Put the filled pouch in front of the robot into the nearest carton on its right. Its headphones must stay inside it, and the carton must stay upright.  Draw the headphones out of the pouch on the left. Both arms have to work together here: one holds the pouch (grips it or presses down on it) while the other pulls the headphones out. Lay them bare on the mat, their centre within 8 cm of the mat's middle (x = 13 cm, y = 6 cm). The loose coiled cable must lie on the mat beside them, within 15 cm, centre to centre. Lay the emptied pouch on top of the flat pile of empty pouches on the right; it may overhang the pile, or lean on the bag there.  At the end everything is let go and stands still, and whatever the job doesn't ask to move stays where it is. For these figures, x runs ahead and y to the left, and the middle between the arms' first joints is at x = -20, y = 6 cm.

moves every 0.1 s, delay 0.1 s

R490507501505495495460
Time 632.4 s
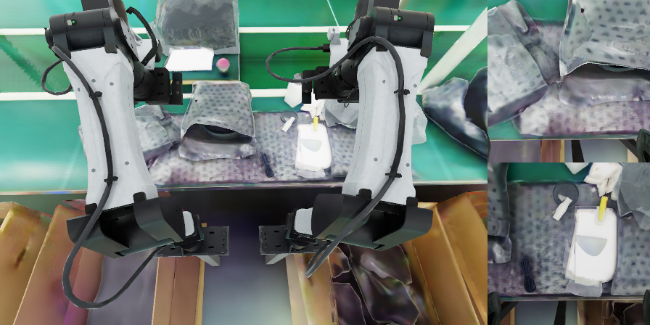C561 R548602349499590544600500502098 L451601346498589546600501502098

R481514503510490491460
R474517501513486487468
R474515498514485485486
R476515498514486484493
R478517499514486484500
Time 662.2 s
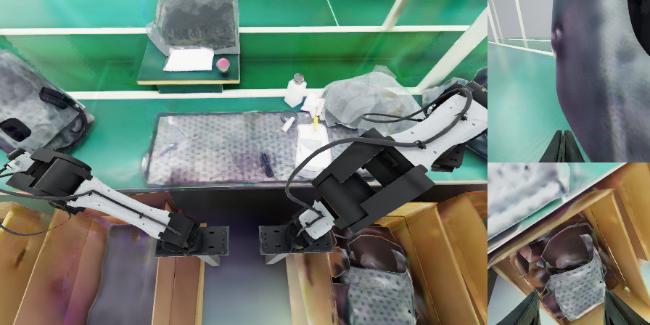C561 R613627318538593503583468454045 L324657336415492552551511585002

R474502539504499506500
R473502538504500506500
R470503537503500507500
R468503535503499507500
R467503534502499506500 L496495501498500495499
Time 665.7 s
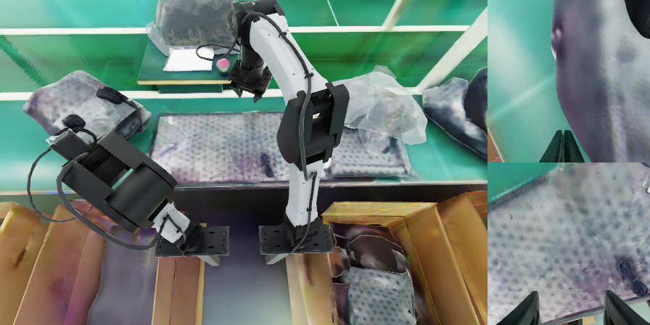C561 R502626372496599514593509463045 L379652336430556544558508581002

R452522498496505503500 L542491501505498500499
R452522496496505502500 L542492502504498499499
R452522495496505502500 L542492501504497499499
R452523493496505502500 L540492500504497499499
R453524491496505501500 L539491499505496500499
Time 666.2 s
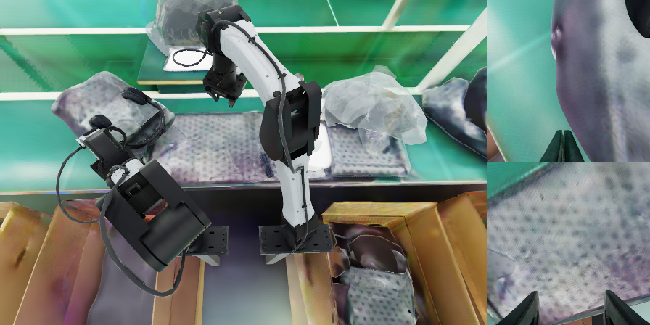C561 R484630370492599511591512460045 L398652336432558545560508580002

R453524489496505501500 L538492499505496500499
R453525487496505501500 L538493498505495499499
R454525486495505501500 L536494497505494499499
R455525484495505501500 L527502497504493497499
R457526482495504500500 L518509497504493496499
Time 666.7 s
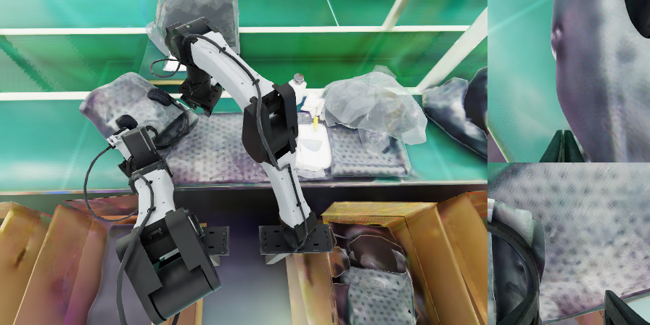C561 R467635365489599508589513457045 L417653336435560547563508577002

R461525482496504500500 L512514497503493495499
R469522486496504499500 L509512497502494496499
R480518492497504499500 L505514499501495495499
R488516496498503498500 L501516499500495495499
R493516497498502498500 L500517500500496495499
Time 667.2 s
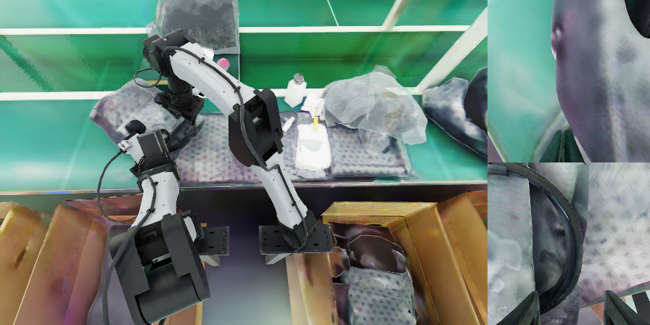C561 R456638360487599505588514454045 L422659335437564544560505579002

R493516497498501497500 L499514501501497495499
R493516496498500497500 L499510502502498496499
R493516497498500497500 L499508503502498496499
R493516496498500497500 L499508502502498496499
R493516496498500497500 L499508502502498496499
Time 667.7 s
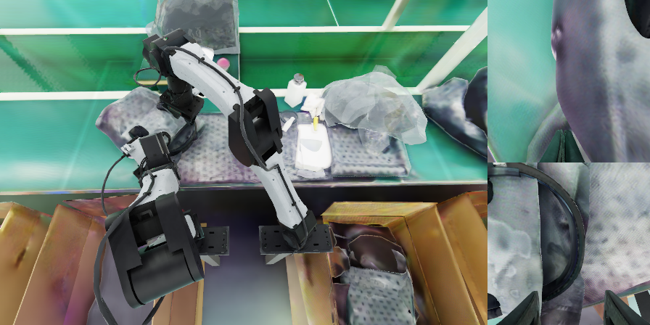C561 R455638360487599505587514453045 L422664335439567542560505580002

R495514496498500497500 L499508502502498496499
R497508498 L500508501501498496499
R500503500 L501506500501498497499
R500500501 L501505499500498498499
L500504498
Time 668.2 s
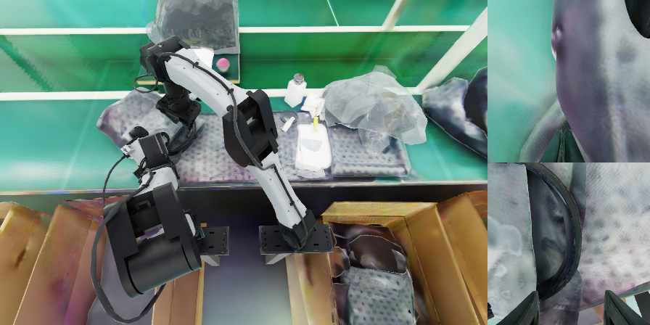C561 R454642359489599503587511453045 L421666336440568542560503580002

L500504498
L500504498
L500503498
L500503498
L500502498
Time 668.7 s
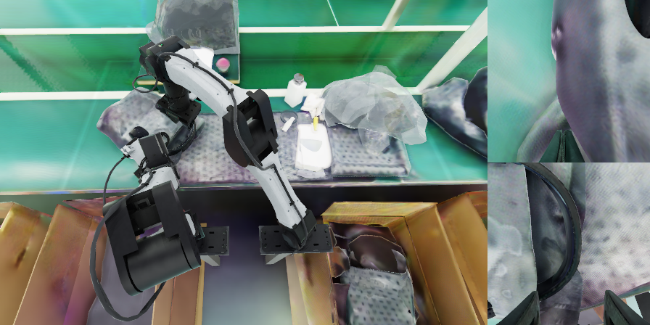C561 R454642359489599503587511453045 L422666336441569542559501581002

L499502498
L499501498
L499501498
L499501498
L499501498
L499501498
L499501498
L499501498
L499501498
L499501498
hold
R503515502502498505500
R506529504505496509500
R514537500504494510500
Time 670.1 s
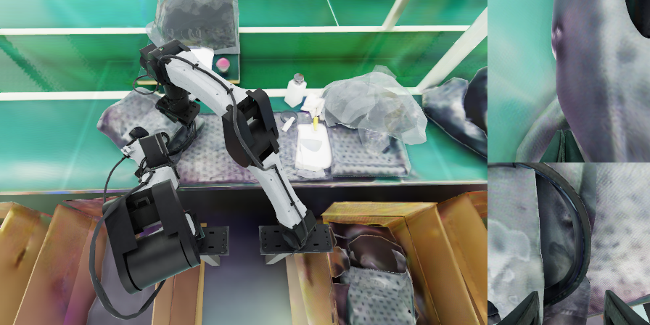C561 R452647361486599507587516454045 L422667336441569542559501581002

R516521496503494509500
R515508499502495509500
R507511501501496507500
R499520501500497505500
R499521500499498503500
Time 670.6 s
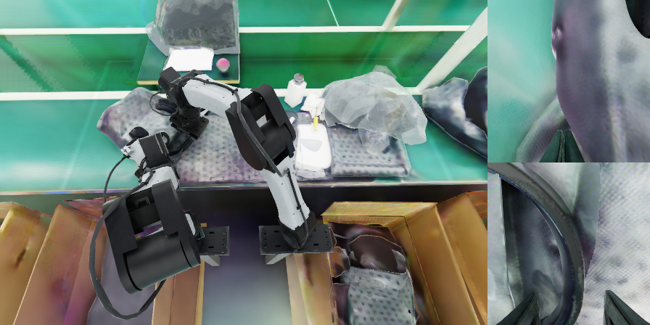C561 R454660362477597511588526459045 L422667336441569542559501581002

R499525499
R500532498497499500500
R502529497497499499500
R504523495496499499500
R504513496
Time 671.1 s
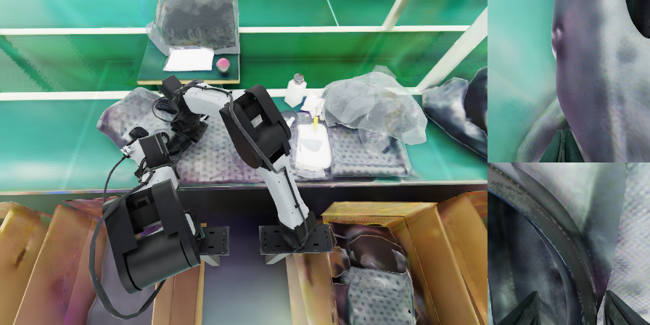C561 R452667364475596512587528460045 L422667336441569542559501581002

R504509497
R505508497
R505507497
R504508497
R503506496
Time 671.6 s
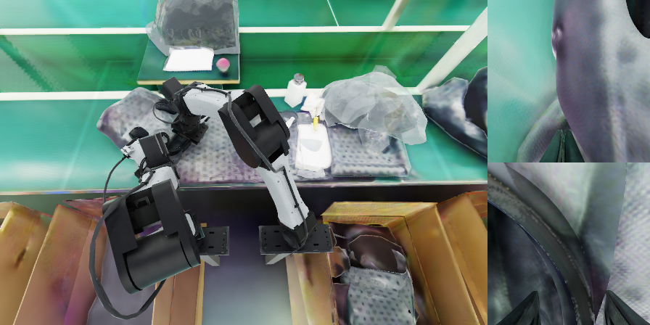C561 R452669363475596511588527460045 L422667336441569542559501581002

R502504497
R502502499
R501500500500500500460
R501499501501500500460
R501499501501501500478
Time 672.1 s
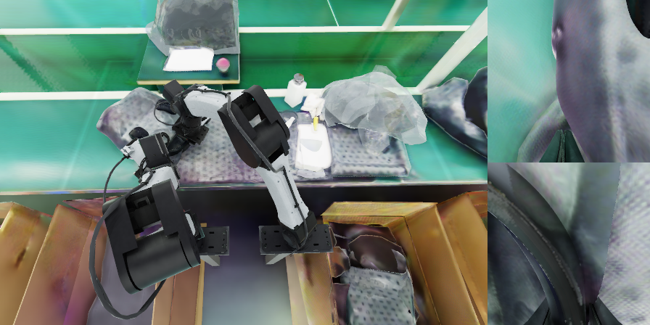C561 R452670362475596509588527461019 L422667336441569542558502581002

R501499501501501500484
R501498501500501500484
R501498501500500500484
R514495495
R528493490
R540489485500500498490
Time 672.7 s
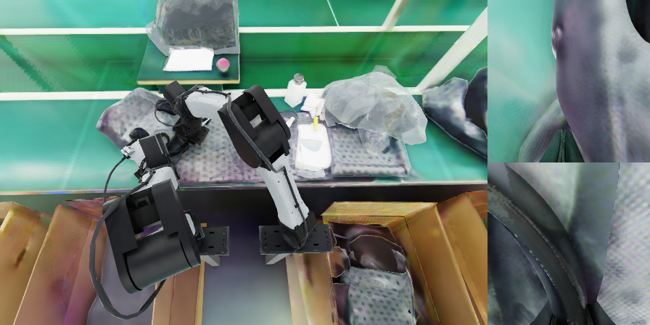C561 R453671361474596509588528461017 L422667336441569541558502581002

R544485484
R543484487501500497490 L500498502
R543483488501500497490 L500498502
R543482491501499496490 L501498502
R543481493501499496490 L501498502
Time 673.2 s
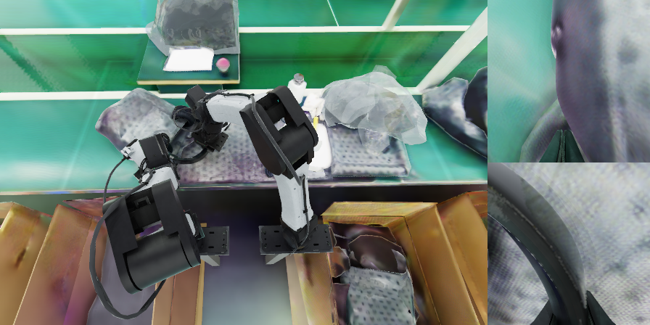C561 R471670354478597506588522459017 L421667335440569541558502581002

R542482495502499497490 L501498503
R541482497503499499490 L501498503
R538479500505498501490 L501498503
R538479500505498502490 L501498503
R524481501505498503490 L501498503
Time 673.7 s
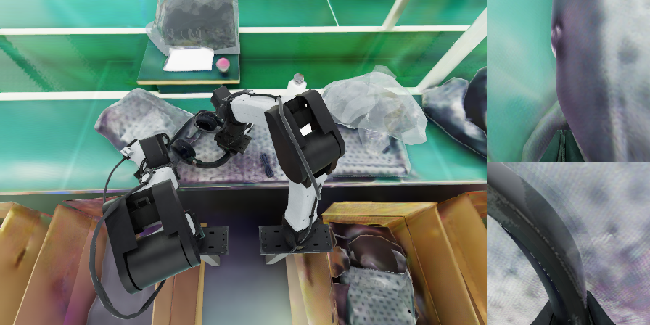C561 R490668349485599502589514456017 L421667335440569540558503582002

R524485495504498502490 L501498503
R526487490503499502490 L501498503
R529487489503501502490 L501498503
R529487488504502502490 L501498503
R530489486503502501490 L501498503
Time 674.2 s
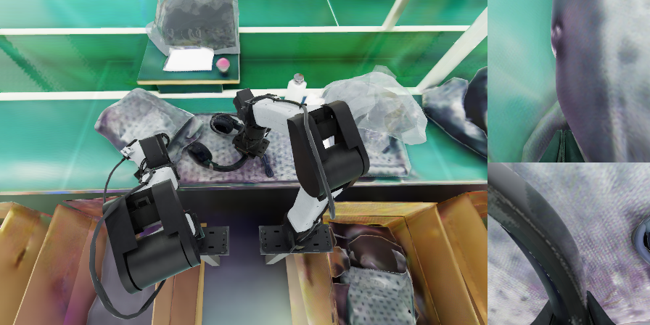C561 R504667345486599503588513454017 L421667335440569540558503582002

R520489490503501501490 L501498503
R508501498503500501490 L501498503
R499512503504498502490 L501498503
R498513503504499502490 L501498503
R498510502 L500498503
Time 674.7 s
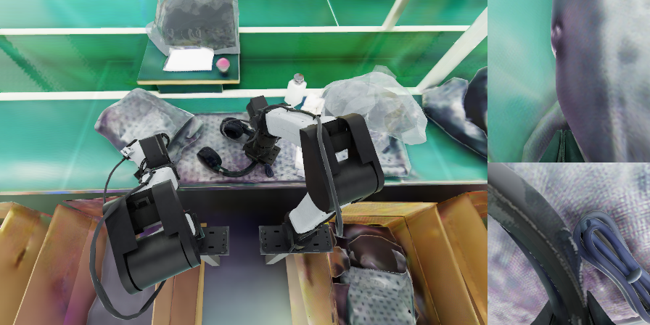C561 R511670341487599505587514453016 L421667335440569540558503582002

R498506501 L500498502
R499504500 L500499502
R500502500 L500499502
L500499502
L500499502
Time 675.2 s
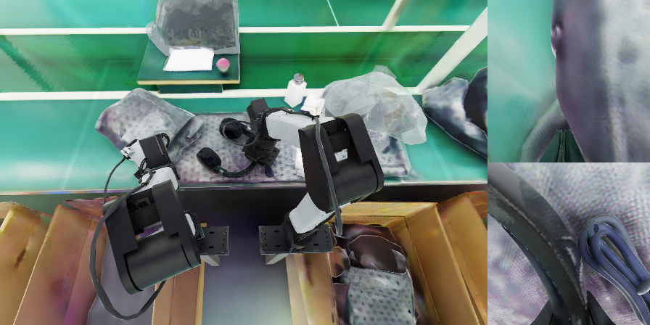C561 R510671342485599506587516453016 L422667335440569541558502581002

L500499502
R500502500499499500524 L499499501
R500501500499499500524
R500500500500499500518
R499498501
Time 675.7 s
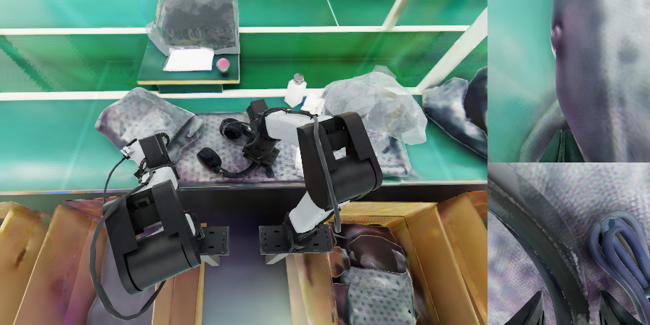C561 R510672341485599505587515453039 L421667335440569541558502581002

R500498501
R499498501
R503476499 L502478499500502499499
R507455498 L504456498499503499499
R511436502502503500500 L505437500501505500499
R512427509506505499500 L504431502502505500499
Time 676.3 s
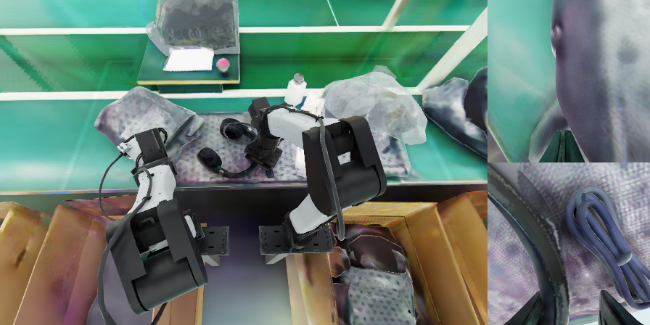C561 R513666338487599500587511453039 L423659334443572540559503581002

R518430506504509497500 L504439501501505500499
R524434503502511494500 L504448500500505500499
R519452505503510495500 L502470500500504500499
R512470507505507496500 L501488499
R508481505504505497500 L501500497
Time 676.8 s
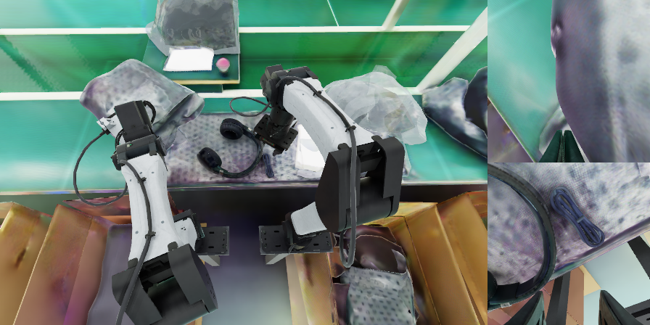C561 R519643337491600499584507446039 L424637335445571544563501578002

R508483503503505498500 L501503496
R507483504503505498500 L500502496
R505486504503504499500 L500502496
R504488504504504499500 L500501497
R503490504503503499500 L501501499
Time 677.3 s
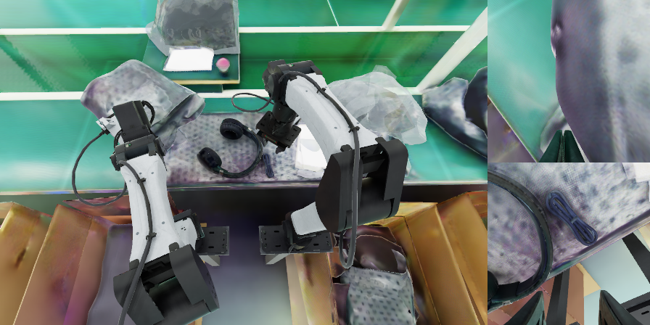C561 R521640337493600499583505444039 L424637335446571544564501577002

R503490504503503499500
R503490504503503499500
R503491503503503499500
R502493503503503499500
R502495501
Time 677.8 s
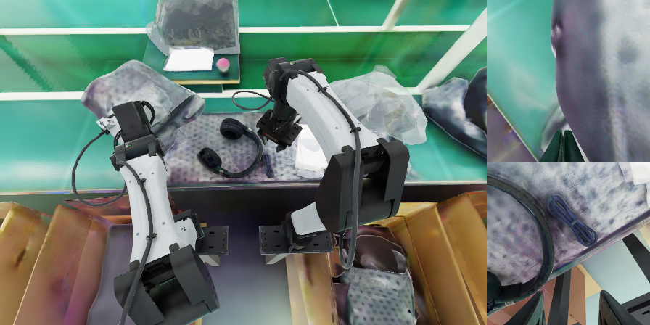C561 R521638338493600501582506443039 L424637334446572544564501577002

R501497501
hold
hold
hold
R514498506501503500540 L508498499501505501499
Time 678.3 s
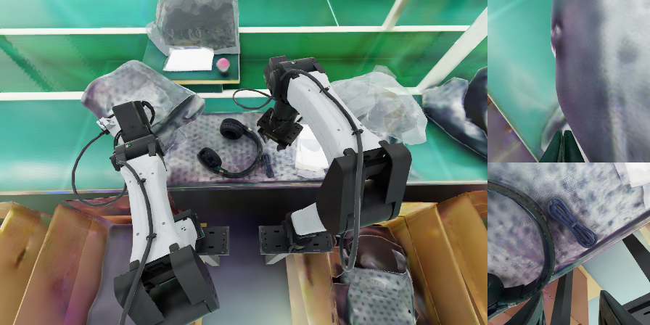C561 R521638338494600502581506441039 L424637334446572544564501577002

R527497511502506500540 L517496499502510502499
R536496515502507500538 L525495499503515503499
R538497513502505500520 L529500500501518502499
R539498512502504499509 L530505501499519501499
R539500510501503499500 L530505502499519501499
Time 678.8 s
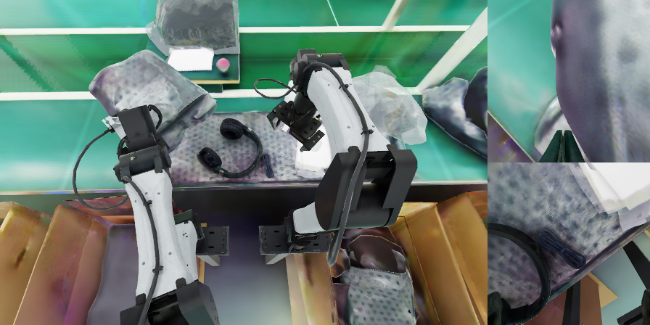C561 R535635343495600507571509430097 L431632334449566555573500568002

R539501507501503499500 L531506505499520501499
R540502505500503499500 L531506507498520501499
R540502503500503499500 L531505508498520501499
R540501502500502498500 L530506510497520500499
R540501499500502498500 L530503512498520499499
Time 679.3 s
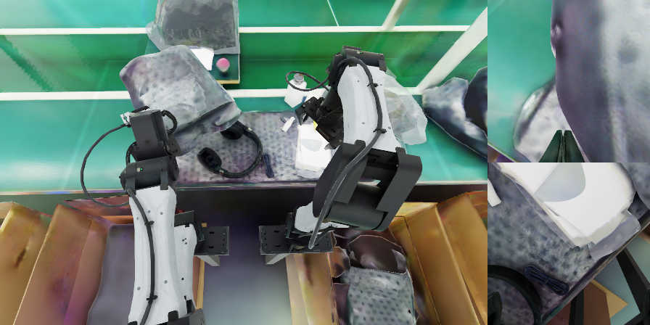C561 R553633344498599511561510422097 L442629336461563567587502549002

R540501498500503498500 L531502513498520499499
R540502495500503498500 L532500515499521499499
R540502493500503499500 L532497516499521499499
R540502492500503498500 L531494517500520500499
R540502490500502498500 L532490519501521500499
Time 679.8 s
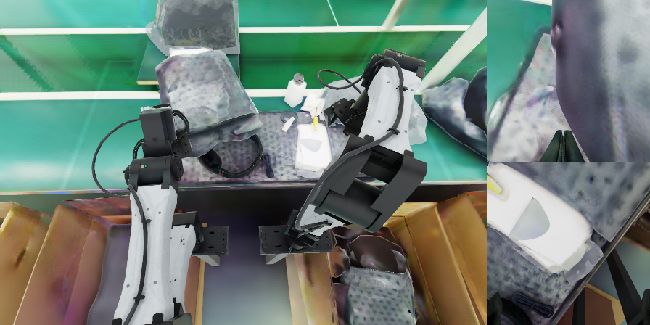C561 R570632340502599513551510415097 L452631339478566572596502527002

R539502488500502498500 L531489519502521499499
R539502487500502498500 L531489519502521499499
R538502485500502498500 L533489519502521499499
R537502483500502498500 L535489518502522499499
R536502482500502498500 L535489518502521499499
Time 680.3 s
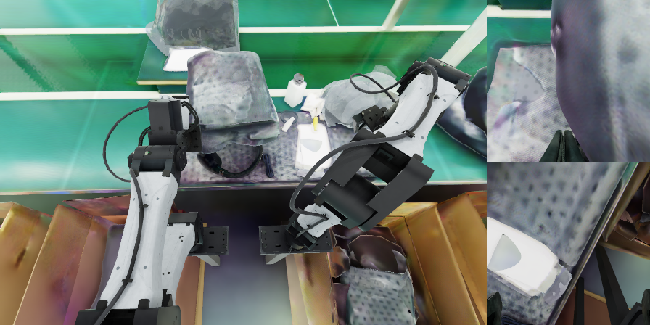C561 R586630332506599513541509409097 L463629345496566575600502503002

R535502480500502498500 L537489517502521499499
R534502478499502498500 L538490517502521499499
R534502477499503497500 L539490516503521499499
R532502475499503497500 L540491516503521498499
R531503473499503498500 L542492515502521498499
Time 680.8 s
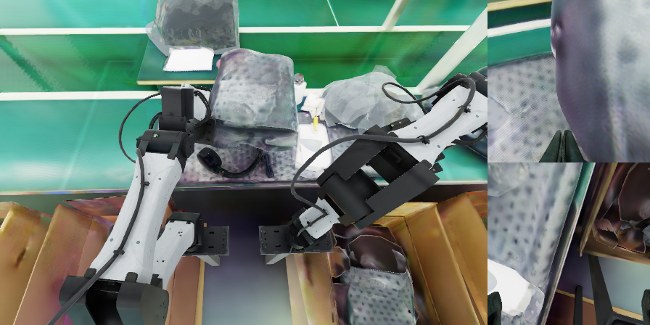C561 R600629321512599512531508405097 L475627351514567573598502479002

R530502472499502498500 L543492515502521498499
R528503470499502498500 L545491514502522498499
R526502469499502498500 L545492514502521498499
R525502468499502498500 L546493514502521498499
R524502467498502498500 L546494513502521498499
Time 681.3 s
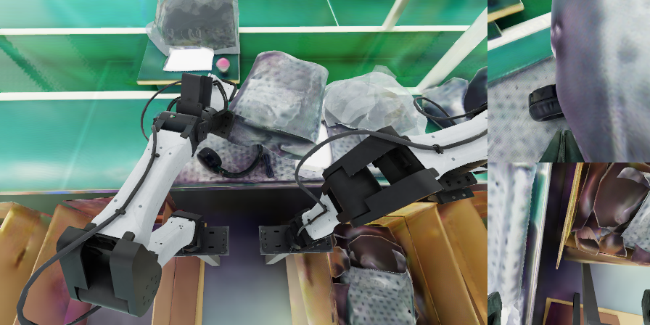C561 R610627306516598509520506402097 L491627356532567567589501455002

R522503466498502498500 L546494513502521498499
R521503466498502498500 L546494512502521498499
R519503464498502498500 L547494512502522498499
R517503463498502498500 L547494512502522498499
R516503462498502498500 L547494512502522497499
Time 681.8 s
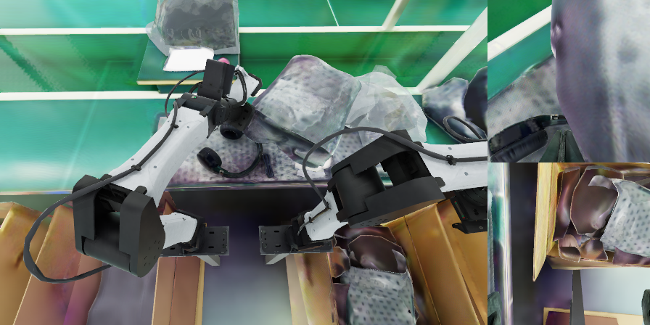C561 R617626290521598505509503400097 L506627361547568556576501435002

R514503463498502499500 L549494511503522497499
R512503465498501499500 L552495509502522497499
R510504470498500499500 L549496507502521497499
R508504482 L549497506502519497499
R507505494499497500500 L549498505501519497499
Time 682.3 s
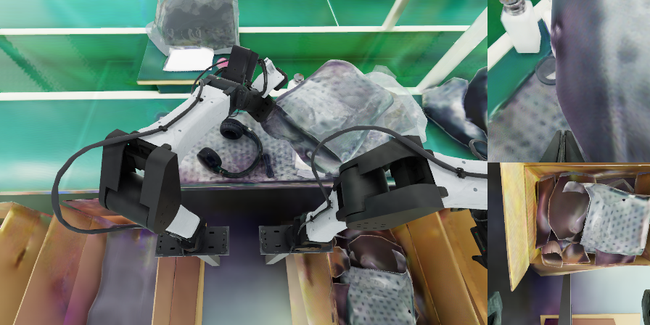C561 R620625274523597501501501400097 L523627365559567544559501419002

R507506501500496501500 L549499504501518497499
R507506501500497501500 L549500503501517497499
R507506502500497501500 L550502500500516497499
R506507502500497501500 L551503499500516497499
R505505502 L551504499500515498499
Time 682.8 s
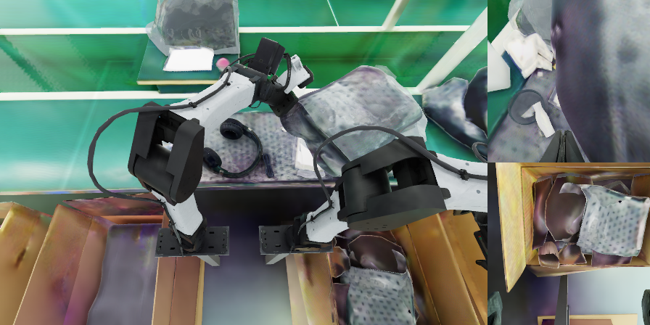C561 R621625273523597500502500400097 L541628368567566533542502409002

R503503502 L550505498499515498499
R501502502 L550506497499515498499
L550507497499515498499
L550508496499515498499
L550508496499514498499
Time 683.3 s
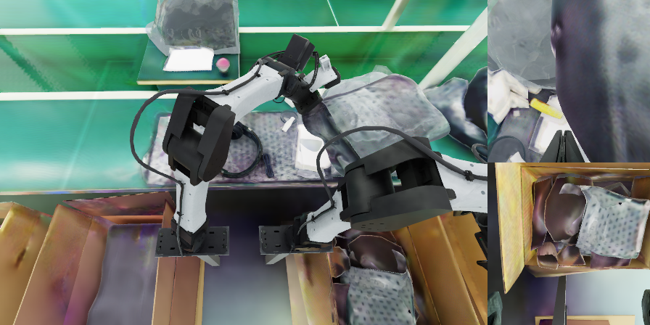C561 R622626273523597500503500400097 L559629369572566522527502404002

L549509496499514498499
L549510497498514497499
L547512497498514497499
L544520497497513498499
L541528498497511499499
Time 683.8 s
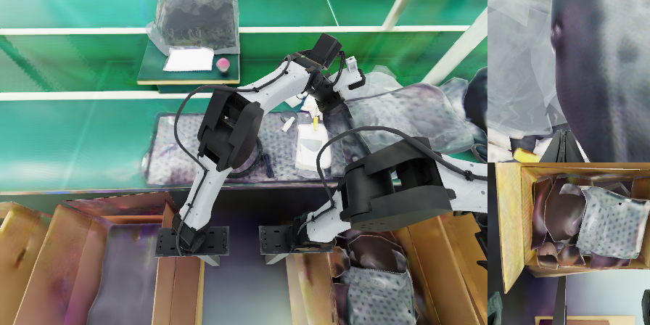C561 R622626273523597500503500400097 L577632371575565511513502401002

L536530498497510499499
L531536499496508499499
L529538500496507499499
L526537500496506499499
L520542497496506499499
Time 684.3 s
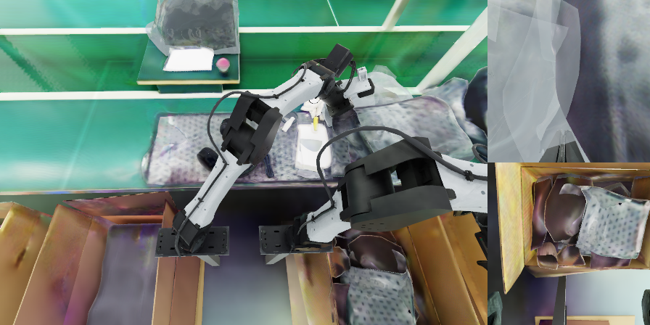C561 R622626273523597500503500400097 L589643374575566505506500400002

L515545495496505499499
L512541495497504498499
L509541492497504500499
L505539489495504501499
L505535489495504501499
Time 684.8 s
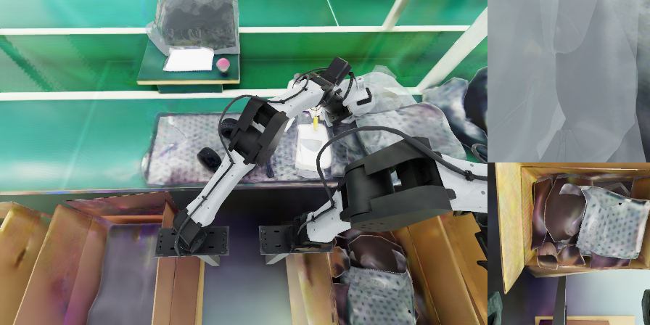C561 R622626273523597500503500400097 L593653376577564505505501400002

L504529489495504501499
L504524488495504501499
L503522488496504501499
L503521489496504501499
L503521489496503501531
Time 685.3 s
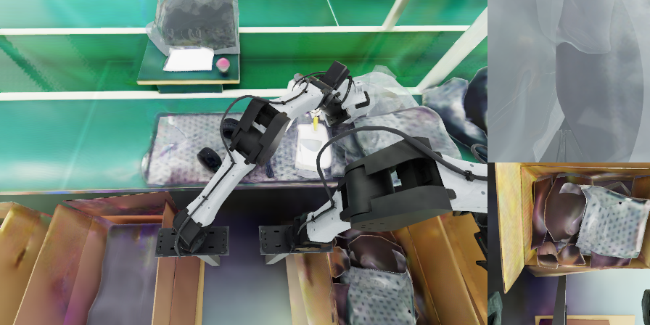C561 R622626273523597500503500400097 L593656376576565504505501400002

L504520489496503501531
L503519490496503501519
L501515493497502501500
L500507497
hold
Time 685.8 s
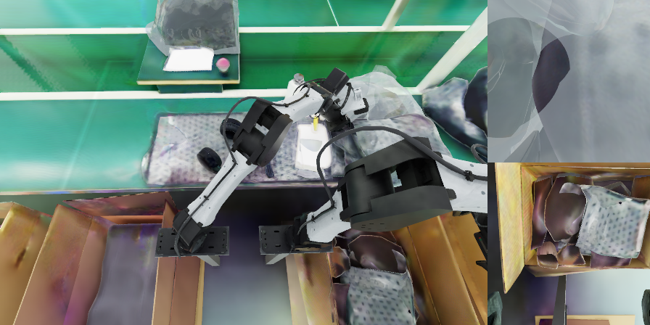C561 R622626273523597500503500400097 L594662373576565499502497400032

L489488501
L477479502
L472463500501500499528
L473436503504499496528
L482432507506499494513
